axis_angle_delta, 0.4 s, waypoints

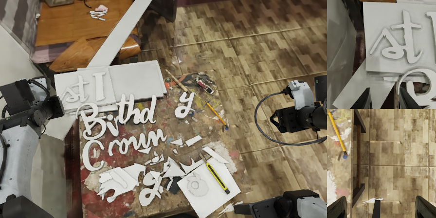R 259 -340 204, 42 0 -91, 0 -100 0, 68. L 500 374 159, 65 0 -76, 1 -100 1, 29. Camera 96 83 803, 42 -10 -90, -23 -97 0

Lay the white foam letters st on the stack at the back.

right position: 0.0 0.0 0.0; gripper: 6.8
left position: -0.2 0.0 1.1; rotation: -0.07 -0.93 -0.36 1.7; gripper: 2.8
